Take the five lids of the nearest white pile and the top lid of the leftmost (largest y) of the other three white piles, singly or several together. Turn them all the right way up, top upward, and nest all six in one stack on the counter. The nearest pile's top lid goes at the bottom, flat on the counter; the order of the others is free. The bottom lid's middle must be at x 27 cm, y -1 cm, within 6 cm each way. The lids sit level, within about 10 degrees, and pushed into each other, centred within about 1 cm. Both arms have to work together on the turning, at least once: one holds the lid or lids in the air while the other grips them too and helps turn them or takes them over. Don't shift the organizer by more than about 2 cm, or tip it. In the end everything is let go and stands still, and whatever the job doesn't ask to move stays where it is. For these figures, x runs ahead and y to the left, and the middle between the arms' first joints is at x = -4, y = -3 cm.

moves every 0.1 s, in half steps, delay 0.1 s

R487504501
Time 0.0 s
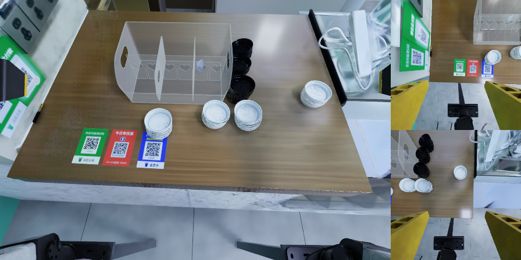C562 R593565303502587548600499498094 L416567304502589546600499496094

R473510504
R449518508500496500500
R433518512501496499500
R435516511503496497500
R435514511503494497500
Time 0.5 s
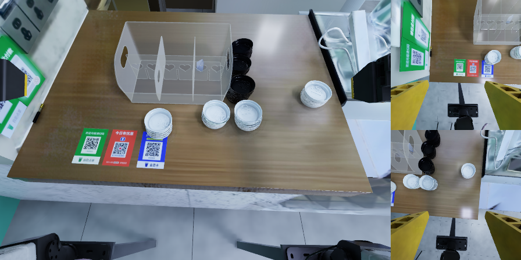C562 R581571305498589545600500505094 L416567304502589546600499496094

R435516511503490497500
R428518512503488497500
R449514508503492497500
R448516512500490497500
R440520516499486496500
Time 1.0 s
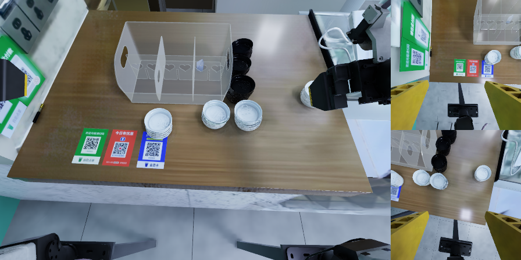C562 R568575306494589544599499515094 L416567304502589546600499496094

R426528519499482496500
R445524515499488496500
R446522514499488496500
R439522518500484497500
R423528519500480497500
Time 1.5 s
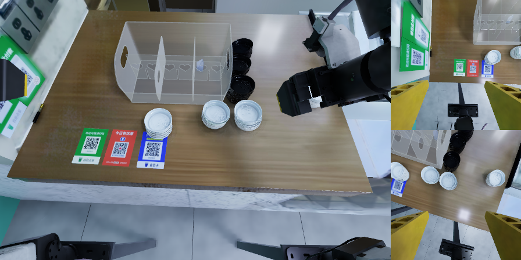C562 R554580308490591541596498529094 L416567304502589546600499496094

R442522515499486499500
R442522512497486497500
R435522516500484497500
R419522520500478497500
R438510519501484499500
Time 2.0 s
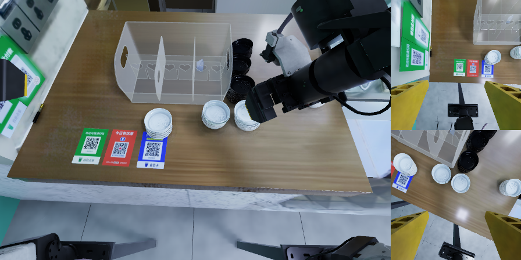C562 R542587309487593535591498540094 L416567304502589546600499496094

R438504522504484501500
R426496528508480503500
R412502527506474503500
R429500522504480501500
R429502522504478504500
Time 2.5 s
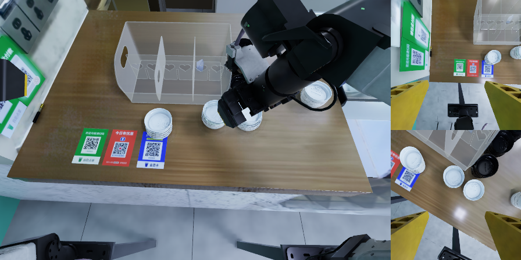C562 R528594312486595529585497552094 L416567304502589546600499496094

R419498523506476506500
R405504526504472504500
R422502518503476506500
R422504518501476504500
R416502520503476506500
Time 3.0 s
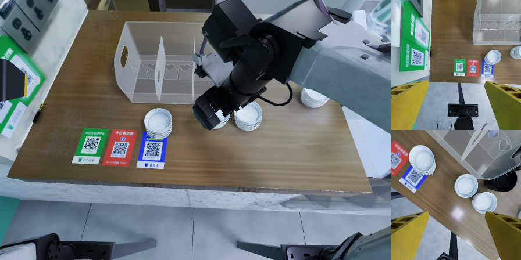C562 R516599315483595526578497563094 L416567304502589546600499496094

R402506520501472504500
R424508511499476504500
R426512511499476504500
R422512512500474506500
R408518515500470506500
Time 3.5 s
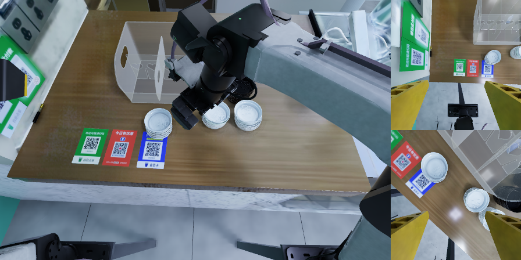C562 R501603319480595522569498573094 L416567304502589546600499496094

R425518506499476504500
R431526506499478504500
R432528508499480504500
R428532509500480506500
R436532504499480504500
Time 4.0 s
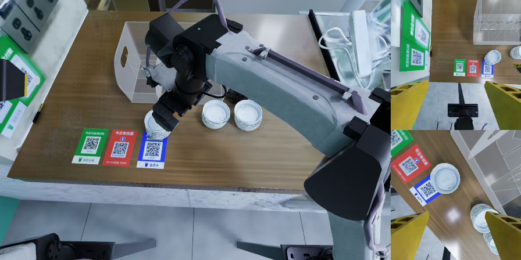C562 R489612321478596517559499581094 L416567304502589546600499496094

R452530502499486504500
R462522504501490504500
R467516504503492506500
R469514505504492507500
R472512503503494506500
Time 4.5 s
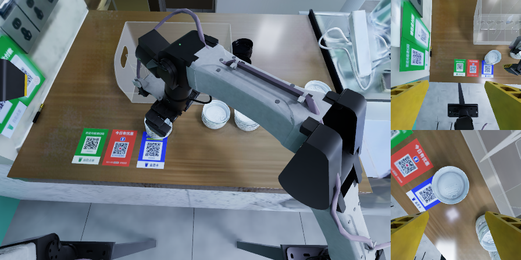C562 R484618321478596515555500583094 L416567304502589546600499496094

R477518500501494504500
R480526497500494503500
R482530496499494501500
R485532493497494500500
R485526493497494500500
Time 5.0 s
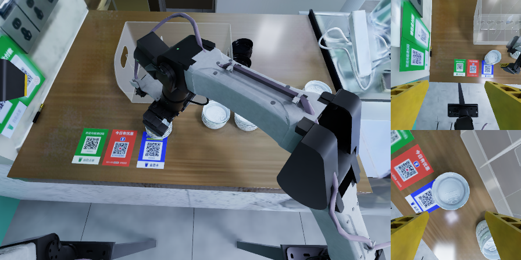C562 R482620322476596517555499583094 L416567304502589546600499496094

R486520491497494500500
R487516493
R487512493
R487512493
R487512493
R489510494
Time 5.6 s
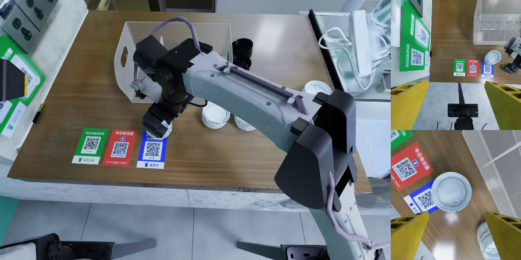C562 R482622322477596516554499584094 L416567304502589546600499496094

R492506497
R494500500
R497498503
hold
hold
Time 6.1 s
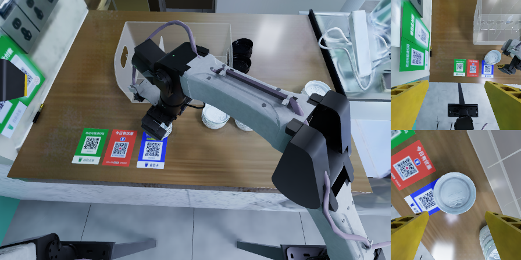C562 R481623321476596514553500585094 L416567304502589546600499496094

R500496503
R500496503
R499494501
R499496501
R499496501
R500496503
R499496501
R499496501
R500496503
R499496501
R499496501
R499496501
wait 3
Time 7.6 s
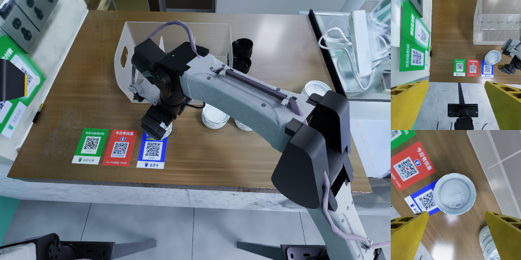C562 R480623321476596515553500585094 L416567304502589546600499496094

hold
R500510494
R497522489
R499544484
R506560477496502496500
R507560479496502496500
R509552483496502496500
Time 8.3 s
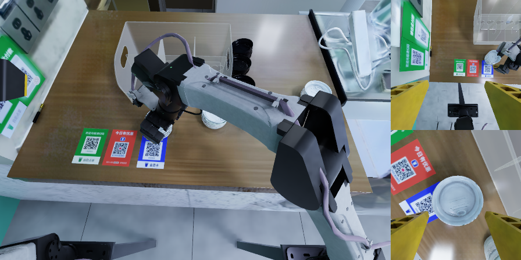C562 R478630321474595516552500585094 L416567304502589546600499496094

R510536487496502496500
R503532492496502496500
R499532496496502496500
R494536497496502496500
R493528499
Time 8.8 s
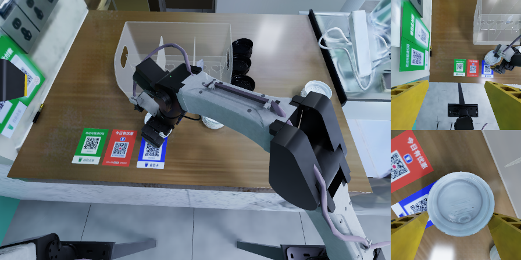C562 R478635320475596515552501585094 L416567304502589546600499496094

R491514503
R487502507
R486502508
R487510504
R492514500
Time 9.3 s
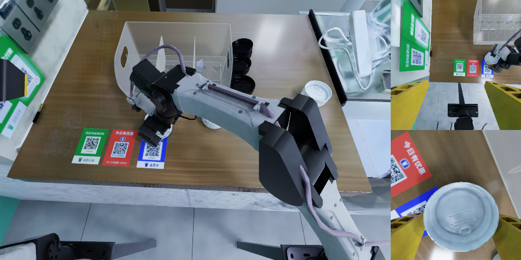C562 R475635322474595516552500585094 L416567304502589546600499496094

R497514497
R501510496
R504508496
R504508496
R503508497
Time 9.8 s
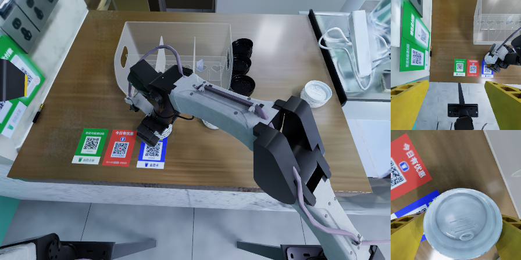C562 R474636322474595515553501585094 L416567304502589546600499496094

R503506497
R501504499
hold
hold
R501500501500500500494
R501500501500500500494
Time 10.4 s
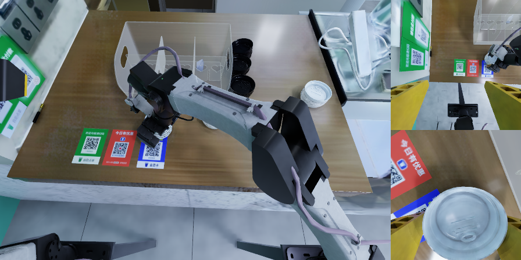C562 R474637322475596514553501585092 L416567304502589546600499496094

R500500500500500500489
R500500500500500500489
R500500500500500500489
R501500501500500500489
R500500500500500500494
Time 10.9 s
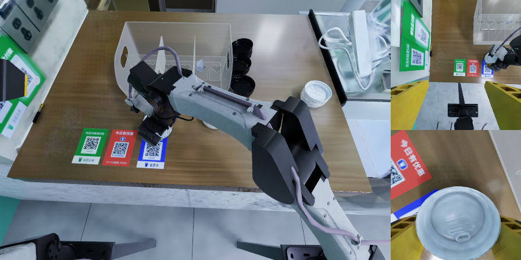C562 R474637322475596514553501585081 L416567304502589546600499496094

R500500500500500500494
R500490500500500500494
R500478500500500500504
R500448500499502501500 L514502500501502499500
R497424503499504504500 L525506500
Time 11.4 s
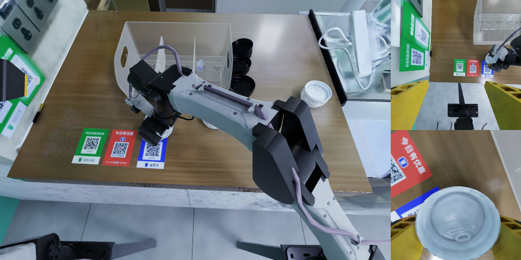C562 R475636321477596513553502585081 L416567304503589545600499496094

R493438504501504507500 L524506499
R493444501490512515500 L538502499511510494500
R500446489474518520500 L554500500520520489500
R496434487467524529500 L567502496526530483500
R497438491466528536500 L571502495527538479500
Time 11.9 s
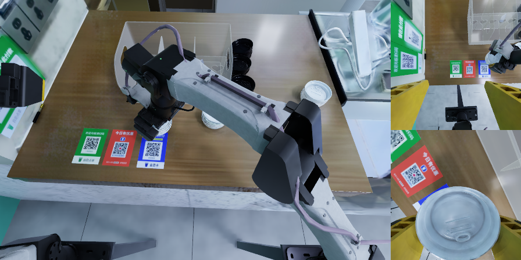C562 R475624319474596508557509582081 L422570304508587549599497489094

R507444487461530535500 L572502494527544476500
R511434480461530538500 L576502495527548476500
R509414477466530542500 L578502494529550475500
R510402473468530545500 L579500492530552476500
R514402472467530546500 L581498491530552476500
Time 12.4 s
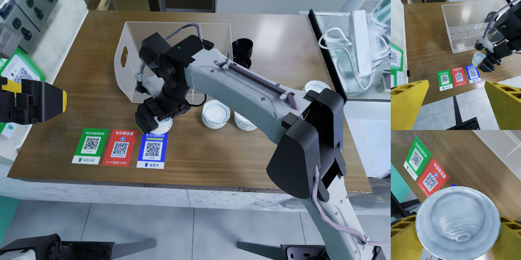C562 R476619316454589493568539562081 L435573305533573559592488463094

R519410470466530545500 L581496491530552476500
R523420469466530545500 L581498488530552476500
R526426466466528545500 L579498487530554476500
R530426465466528545500 L579496484530554476500
R530426465466526545500 L578496482530554476500
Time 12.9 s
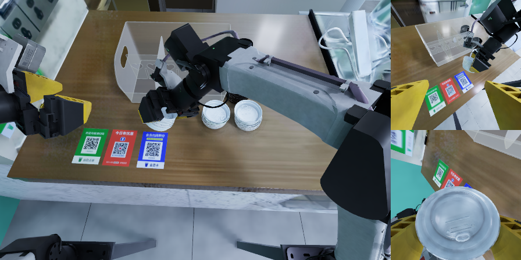C562 R478610313433574492565563542081 L446575306556558559578486439094

R534426466467526546500 L578496479529552475500
R536430465467526546500 L577496478529552475500
R539434465468526545500 L575496477529552475500
R540436464468524545500 L572496477527552476500
R543440466468524545500 L571500475524552476500
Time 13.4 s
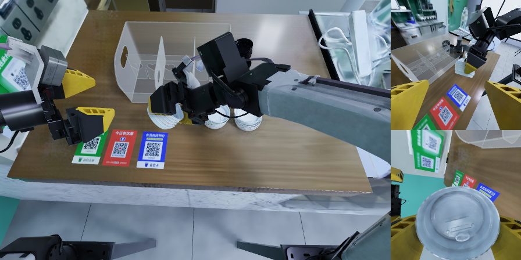C562 R482600311413549498548585523081 L459576307578537550556493417094

R546444466467524544500 L570504477521552476500
R547448468467524544500 L568506475520552478500
R547452471469524542500 L567508474517550478500
R550456474471524542500 L567508471517550478500
R548462478473522538500 L564510471511546480500
